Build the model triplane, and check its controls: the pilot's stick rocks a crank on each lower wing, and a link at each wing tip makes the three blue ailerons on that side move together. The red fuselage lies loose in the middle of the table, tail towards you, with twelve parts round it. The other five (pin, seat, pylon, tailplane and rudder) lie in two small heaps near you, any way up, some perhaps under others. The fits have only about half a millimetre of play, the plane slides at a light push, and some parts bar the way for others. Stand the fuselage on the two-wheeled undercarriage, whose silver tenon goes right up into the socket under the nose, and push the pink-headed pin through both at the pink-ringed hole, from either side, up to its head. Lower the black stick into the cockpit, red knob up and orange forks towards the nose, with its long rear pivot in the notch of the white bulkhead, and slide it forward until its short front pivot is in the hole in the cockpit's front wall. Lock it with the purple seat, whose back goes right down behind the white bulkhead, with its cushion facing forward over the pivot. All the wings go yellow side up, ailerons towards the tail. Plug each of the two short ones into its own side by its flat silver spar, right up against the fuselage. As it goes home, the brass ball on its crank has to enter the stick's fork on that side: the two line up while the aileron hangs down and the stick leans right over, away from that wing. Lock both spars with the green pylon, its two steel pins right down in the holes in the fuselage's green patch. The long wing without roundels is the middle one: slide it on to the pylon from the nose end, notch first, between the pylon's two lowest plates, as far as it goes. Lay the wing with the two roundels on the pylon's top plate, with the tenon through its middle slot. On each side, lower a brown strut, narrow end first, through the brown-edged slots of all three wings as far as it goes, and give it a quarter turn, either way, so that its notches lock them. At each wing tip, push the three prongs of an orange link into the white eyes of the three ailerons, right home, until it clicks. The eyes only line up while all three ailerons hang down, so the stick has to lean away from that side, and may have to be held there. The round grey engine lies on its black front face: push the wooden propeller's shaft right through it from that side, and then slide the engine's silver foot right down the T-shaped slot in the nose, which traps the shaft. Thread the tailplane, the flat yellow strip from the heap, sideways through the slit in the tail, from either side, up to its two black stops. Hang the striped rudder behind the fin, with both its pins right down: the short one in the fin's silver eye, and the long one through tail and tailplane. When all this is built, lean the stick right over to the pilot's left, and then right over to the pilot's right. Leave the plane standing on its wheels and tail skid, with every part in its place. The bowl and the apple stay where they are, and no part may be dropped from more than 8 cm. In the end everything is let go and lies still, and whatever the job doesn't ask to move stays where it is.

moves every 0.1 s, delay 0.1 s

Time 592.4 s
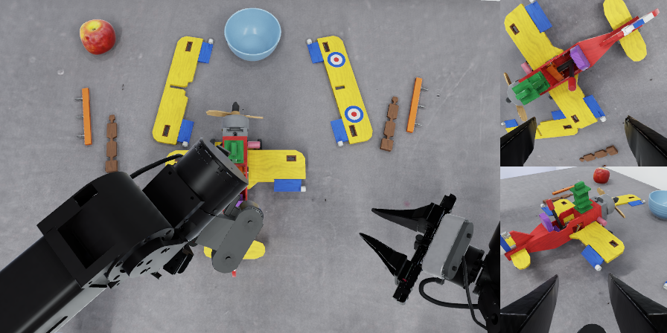C571 R546651279422538550554500584042 L484635285514593535460538416070

L493492529503462478500
L492494530504462478500
R487499497497507498500 L492497530505462477500
R474499495494513497500 L493498530505462476500
R464500498490522496516 L492499532506462475500
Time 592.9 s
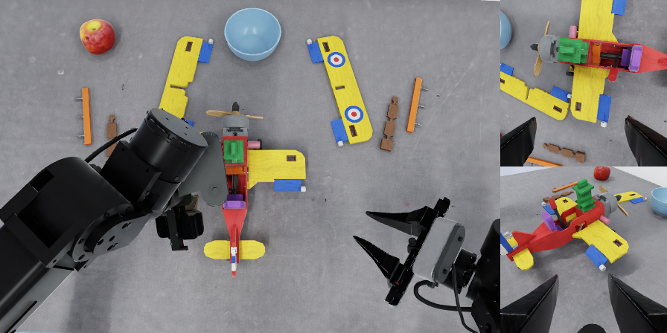C571 R540651277426541553558500581042 L479635297518586548525543413070

R459505502487529496516 L492500533506462474500
R457509506486533496509 L491501534507463474500
R457510510487536496500 L490502534507464473500
R457511513489536495500 L490503534508464472500
R458513513489535495500 L490504534509464472500
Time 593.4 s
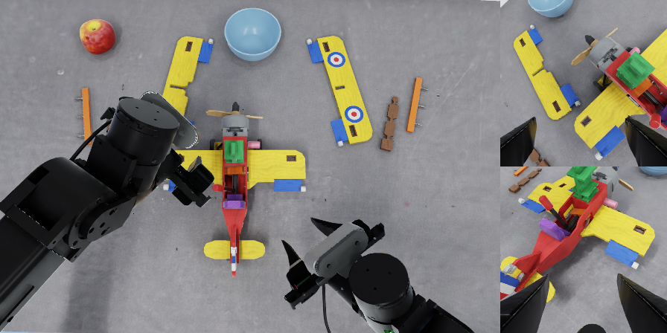C571 R515657277458562567587505550057 L473640309518576562580526446070

R461518514489533495500 L489509537509468474500
R463521514489531495500 L487513539509472476500
R473519513492525496500 L485522541507480483500
R482516511494519497500 L485528541506488489500
R491511509497514497500 L487533538506494494500
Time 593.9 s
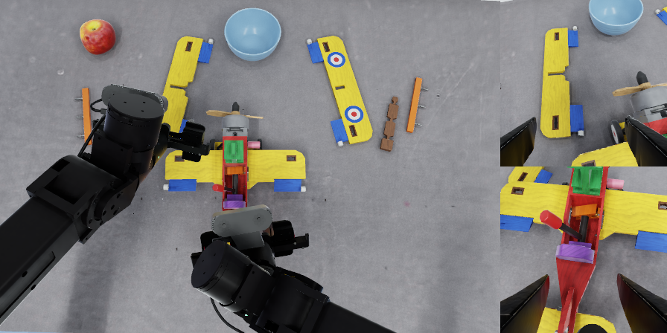C571 R497665283490575566599503511057 L466653325513568572598503480070

R494508506498510497500 L490535535505498496500
R498506504499506497500 L491535532505499498500
R499504504500504498500 L491536530505500499500
R501502503500503498500 L492533526505500499500
R502501502501502498500 L493531524505500499500
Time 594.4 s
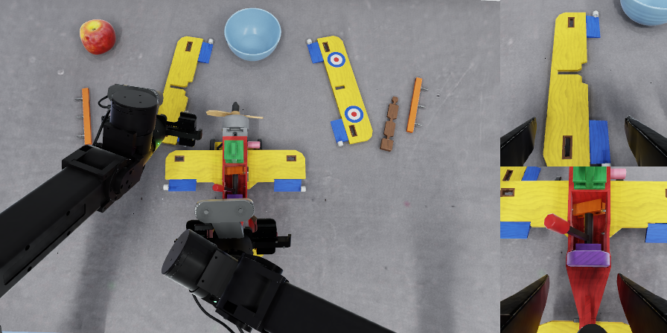C571 R494668285497577564600503502057 L461675338513567573598500482070

R503501502 L496522519505499499500
R503501502 L497514515504499499500
R503501502 L498506512504499499500
R503501502 L498503510504499499500
R502501501 L500499509504500500500
